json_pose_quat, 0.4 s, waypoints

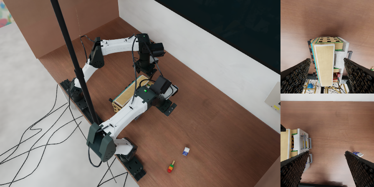R 281 -221 242, 57 4 -82, 3 -100 -2, 90. L 367 27 177, 1 -3 -100, 14 -99 3, 83. Camera -168 -549 1070, 38 44 -81, 76 -65 0
{"right": {"position": [0.281, -0.221, 0.242], "rotation": [0.016, -0.953, -0.012, -0.301], "gripper": 0.090}, "left": {"position": [0.367, 0.027, 0.177], "rotation": [0.014, 0.997, 0.069, 0.003], "gripper": 0.083}}

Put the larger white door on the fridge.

{"right": {"position": [0.283, -0.226, 0.235], "rotation": [0.011, -0.954, -0.038, -0.298]}, "left": {"position": [0.373, 0.035, 0.167], "rotation": [0.001, 0.996, 0.084, 0.002]}}
